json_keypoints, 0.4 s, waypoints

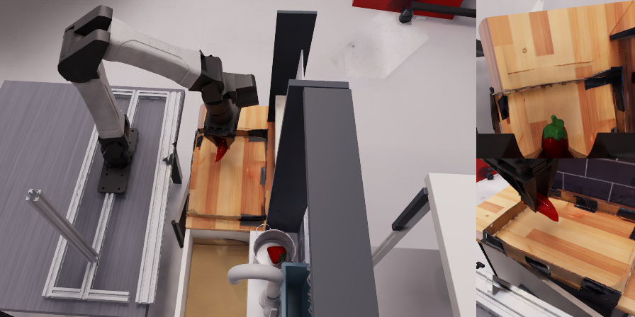R 274 33 64, 10 21 -97, 99 -15 7, 24. Camera 341 -543 934, -2 53 -85, 100 6 1
{"arm": {"points": [262.0, 7.7, 180.8, 252.4, 36.4, 62.6, 296.0, 29.7, 65.7]}}

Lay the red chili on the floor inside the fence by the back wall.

{"arm": {"points": [308.2, -14.6, 182.9, 316.1, 10.7, 65.4, 335.9, 10.0, 68.3]}}
